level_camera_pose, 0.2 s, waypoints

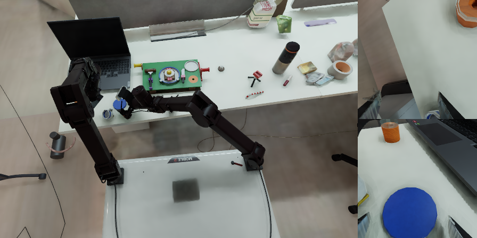R -305 866 543, -84 45 28, 32 1 95, 88. L -445 805 469, -38 86 -34, 22 44 87, 68. Camera 886, -1 89 46, 100 2 0
R424717386416545528532501595088 L389701367462586466522544587068

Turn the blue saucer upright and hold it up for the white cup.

R422714386414542528531501595088 L389701367462586467523544587068
